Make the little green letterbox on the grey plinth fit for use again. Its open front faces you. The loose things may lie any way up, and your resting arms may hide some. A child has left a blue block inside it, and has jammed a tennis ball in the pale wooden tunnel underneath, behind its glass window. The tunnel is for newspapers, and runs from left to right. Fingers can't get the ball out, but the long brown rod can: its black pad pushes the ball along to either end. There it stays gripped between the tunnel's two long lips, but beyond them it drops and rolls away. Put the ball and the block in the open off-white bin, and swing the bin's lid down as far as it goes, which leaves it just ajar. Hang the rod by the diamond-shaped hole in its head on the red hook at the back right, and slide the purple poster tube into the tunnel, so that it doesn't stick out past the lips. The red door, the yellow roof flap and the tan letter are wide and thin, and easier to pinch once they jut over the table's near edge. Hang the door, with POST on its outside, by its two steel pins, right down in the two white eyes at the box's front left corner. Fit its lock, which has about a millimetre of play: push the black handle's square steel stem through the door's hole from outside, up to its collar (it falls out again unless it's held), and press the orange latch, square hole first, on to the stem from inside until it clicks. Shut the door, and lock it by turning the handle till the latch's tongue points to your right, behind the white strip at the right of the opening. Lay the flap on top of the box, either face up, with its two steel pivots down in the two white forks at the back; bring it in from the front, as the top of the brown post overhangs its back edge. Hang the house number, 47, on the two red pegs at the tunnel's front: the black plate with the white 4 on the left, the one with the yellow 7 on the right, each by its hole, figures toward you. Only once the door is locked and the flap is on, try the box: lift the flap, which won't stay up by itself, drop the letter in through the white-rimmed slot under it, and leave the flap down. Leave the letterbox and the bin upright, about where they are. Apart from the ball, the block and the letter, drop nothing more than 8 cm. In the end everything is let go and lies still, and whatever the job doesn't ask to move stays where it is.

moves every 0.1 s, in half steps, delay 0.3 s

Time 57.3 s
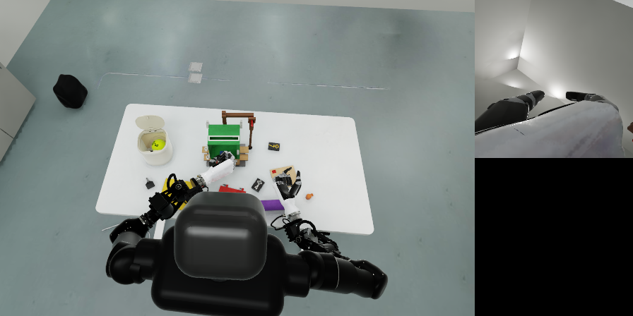C562 R551747369552478582425533557027e594729265 L481758390501551586600501498034e401739302

L496504475
L489502482513504512490
L482498487525508520490
L480500490528508523490
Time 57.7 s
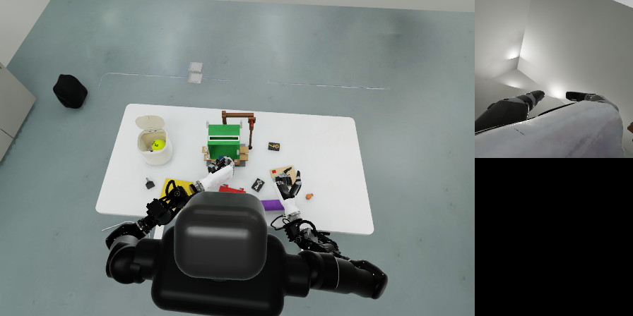C562 R551747369552478582425533557027e594729265 L481757385501549587600503497034e398739299

L483500489528510523490
L481498494528510523490
L480498495528508523490
L480500495528508523490
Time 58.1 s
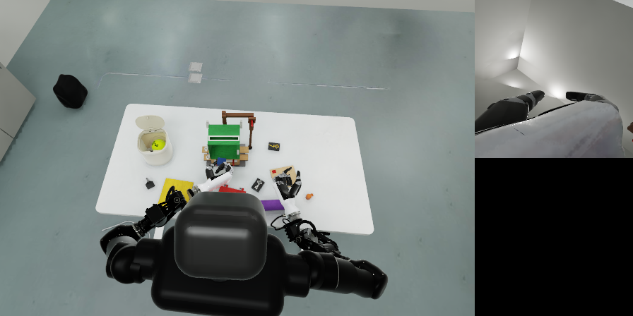C562 R551747369552478582425533557027e594729265 L478756382501533594598517493034e394738297

L478500494528510523490
L477502495527510524490
L476500500528508526490
L477498498528510526490
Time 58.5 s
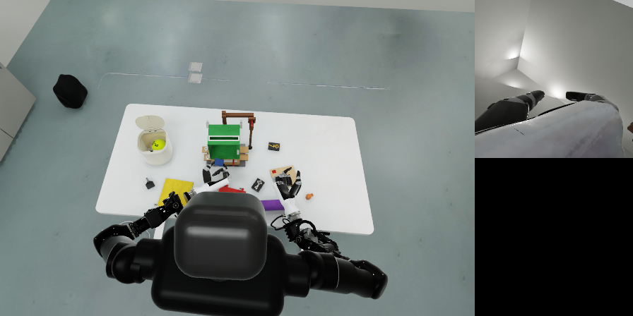C562 R551747369552478582425533557027e594729265 L476754381504512599594535492034e390735297

L479498497527510524490
L476498500527510524490
L476498500527510524490
L476498500528510526490
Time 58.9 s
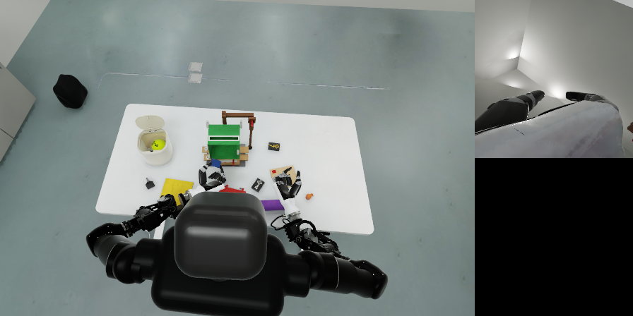C562 R551747369552478582425533557027e594729265 L472753379512492599585552494034e385731298

L479498500528510526490
L476498502527510524490
L476498502527510524490
L476498502527510527490
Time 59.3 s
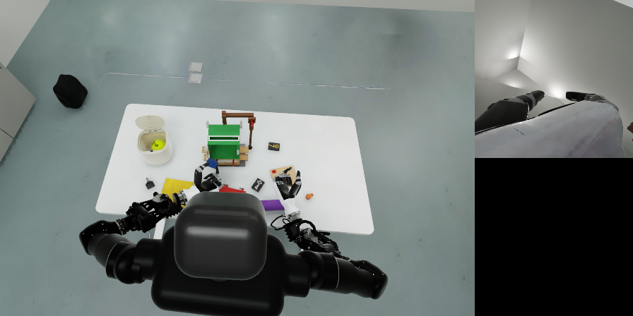C562 R551747369552478582425533557027e594729265 L469752378523474594574567500034e382726299

L477498501525512526490
L476496502525512526490
L475496504527510527490
L475496504527510527490
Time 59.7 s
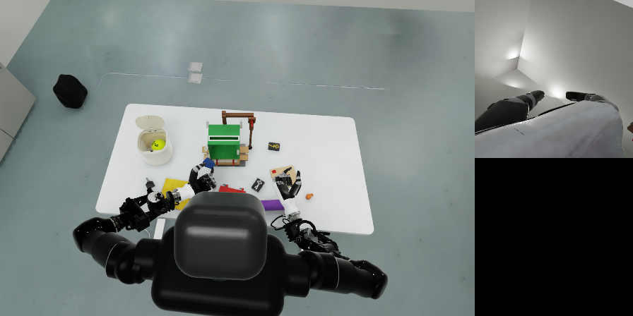C562 R551747369552478582425533557027e594729265 L466750378536462585561578509034e379722300

L475496504524512527490
L473496505524512527490
L473494508525510529490
L475496507524510527490
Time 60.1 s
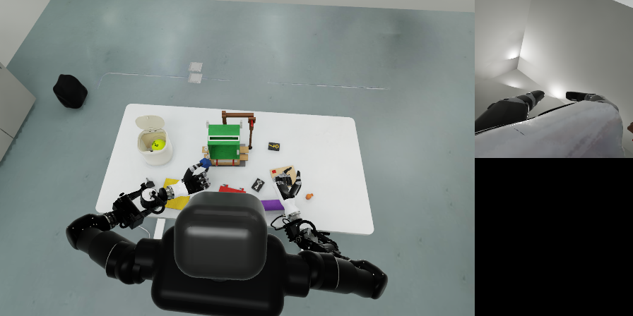C562 R551747369552478582425533557027e594729265 L463749377552455573547586520034e376716301

L475494507524512527490
L475494507524512527490
L473492508525512529490
L475494507524512530490
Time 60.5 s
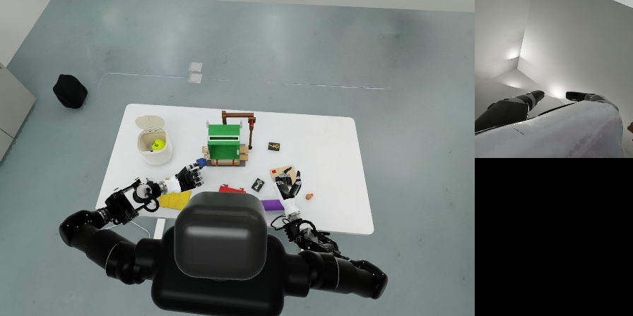C562 R551747369552478582425533557027e594729265 L459748377567455559532589533034e374711303

L473494508523510529490
L475494507523510529490
L475494507521512527490
L483494506513506515490
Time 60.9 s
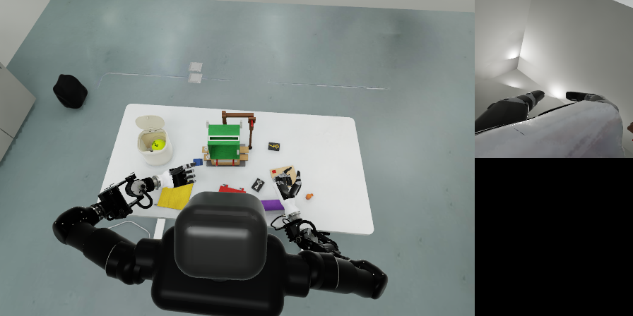C562 R551747369552478582425533557027e594729265 L455747378581461543517587546034e372705304

L483494506513504515490
L483498504515508522490
L483494506512506519490
L485496505512506516490
